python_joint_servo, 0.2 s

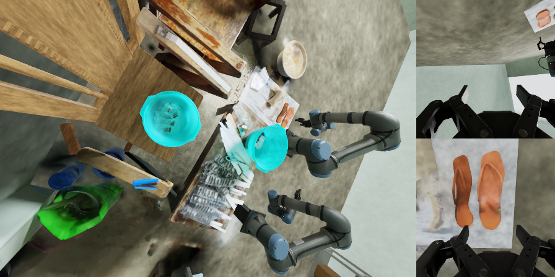R joints -212 -157 -111 0 92 -31, -386 -675 163, -1 -5 -100, -100 3 0, 88. L joints 137 -164 -126 92 92 187, -468 -23 417, -61 -73 -31, 73 -67 15, 88. Camera 928 -11 1202, -42 -7 -91, -80 -44 40
right.servo_j([-3.702, -2.739, -1.929, 0.000, 1.597, -0.549])
right.gripper.move(0.088)
left.servo_j([2.397, -2.856, -2.205, 1.602, 1.609, 3.265])
left.gripper.move(0.088)

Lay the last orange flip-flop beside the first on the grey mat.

finish()
